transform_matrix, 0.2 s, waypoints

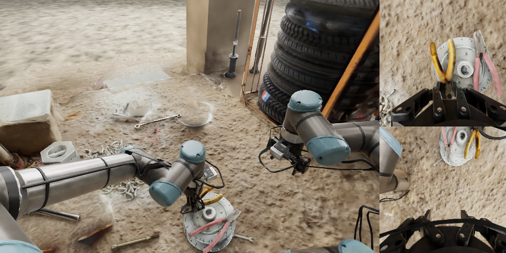R 310 -322 251, 9 -15 -98, 86 52 0, 85. L 264 21 107, 0 0 -100, -94 -35 0, 38. Camera -142 69 855, 76 -7 -65, -9 -100 0
right matrix: -0.507 0.857 0.091 0.310 0.844 0.515 -0.148 -0.322 -0.174 0.002 -0.985 0.251; gripper: 0.085
left matrix: 0.348 -0.938 0.005 0.264 -0.938 -0.348 0.001 0.021 0.001 -0.004 -1.000 0.107; gripper: 0.038

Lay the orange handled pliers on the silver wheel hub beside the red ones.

right matrix: -0.504 0.859 0.088 0.309 0.846 0.512 -0.150 -0.322 -0.174 -0.001 -0.985 0.251
left matrix: 0.348 -0.937 0.001 0.264 -0.937 -0.348 0.001 0.022 -0.001 -0.001 -1.000 0.108; gripper: 0.051
